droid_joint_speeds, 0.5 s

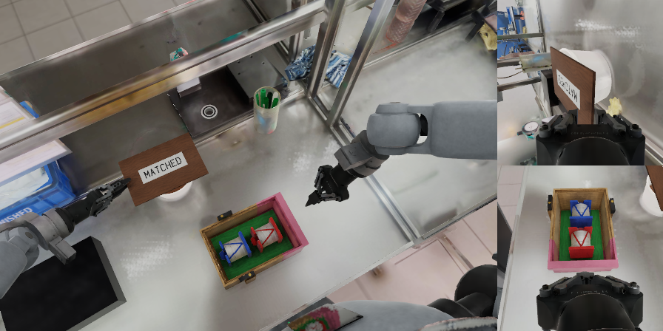R joints 44 20 -104 122 42 -22 -42, 307 -158 151, -2 50 -87, 100 3 0, 0. L joints 156 43 -54 -64 28 -25 -53, 576 240 95, 37 -82 -44, -2 47 -88, 27. Camera 129 85 988, 37 -17 -91, -42 -91 0

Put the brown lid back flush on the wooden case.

[0.00, 0.00, 0.00, 0.00, 0.00, 0.00, 0.00, 1.00, -0.20, 0.01, 0.11, -0.15, -0.09, -0.01, 0.08, 1.00]
